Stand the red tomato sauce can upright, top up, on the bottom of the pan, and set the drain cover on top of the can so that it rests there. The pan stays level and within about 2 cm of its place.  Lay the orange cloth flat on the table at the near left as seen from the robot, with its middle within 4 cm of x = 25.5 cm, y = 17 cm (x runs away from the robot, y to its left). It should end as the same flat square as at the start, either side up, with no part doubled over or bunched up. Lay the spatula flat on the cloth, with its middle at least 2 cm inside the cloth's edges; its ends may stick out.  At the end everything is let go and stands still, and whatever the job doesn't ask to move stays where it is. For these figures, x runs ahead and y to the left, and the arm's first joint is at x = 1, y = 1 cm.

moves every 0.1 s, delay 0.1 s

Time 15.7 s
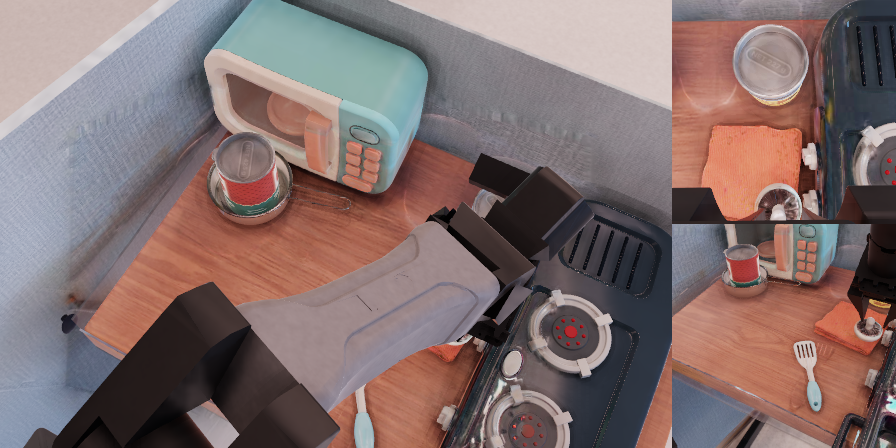C563 R533675313520591536588500453032

R498502500
R500499502
R500499502
hold
hold
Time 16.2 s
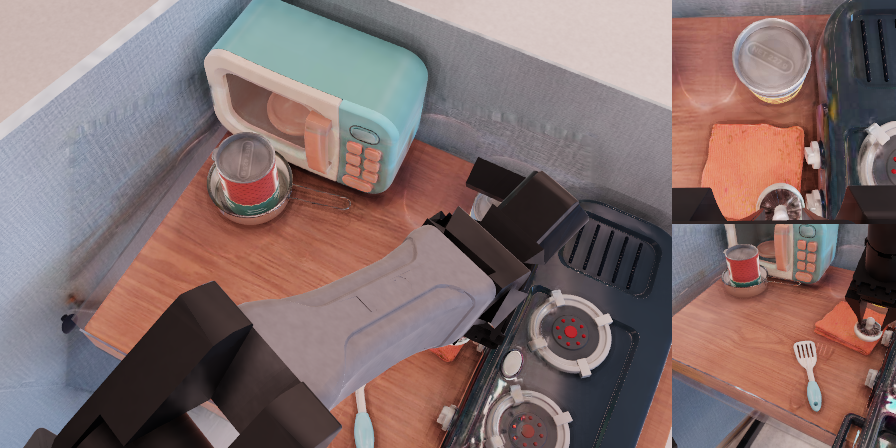C563 R533676313520591536588500453032

hold
hold
hold
R500499499500500500488
R500499499500500500488
R500499499500500500482
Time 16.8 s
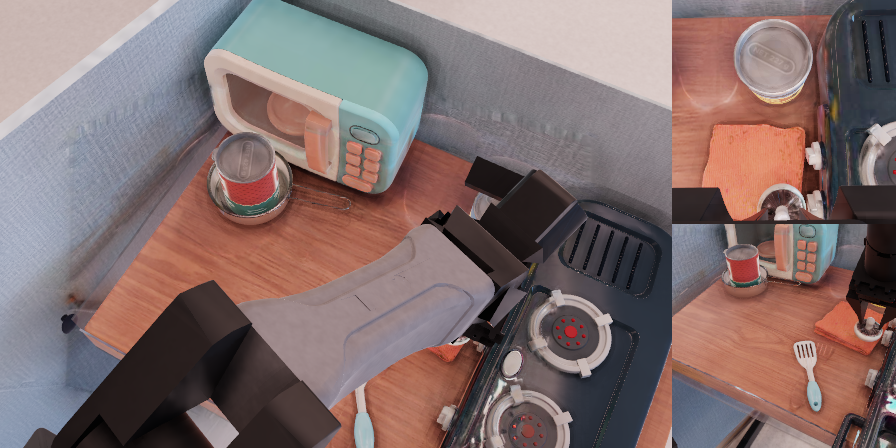C563 R533676313520591536588500453013

R500499499500500500495
R500499499500500500490
R500499499500500500495
R500488499500500500490
R499478498500500500490
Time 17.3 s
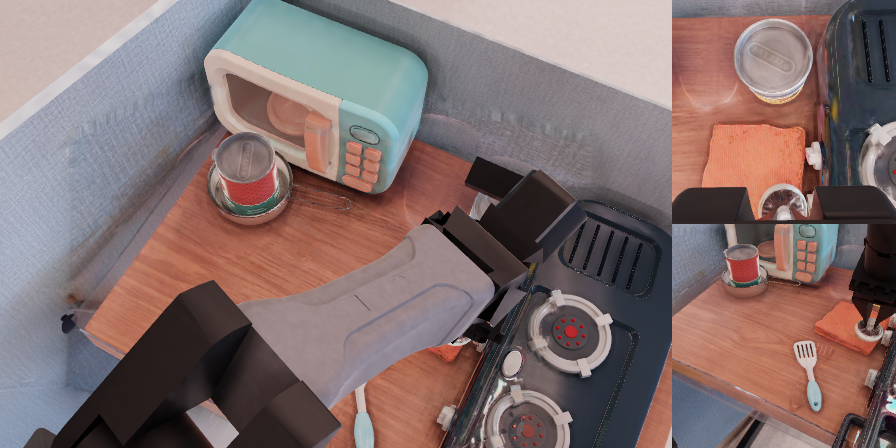C563 R532676313520591536588500453010

R490460505500500500490
R484442513
R468438530
R453445540
R441458543
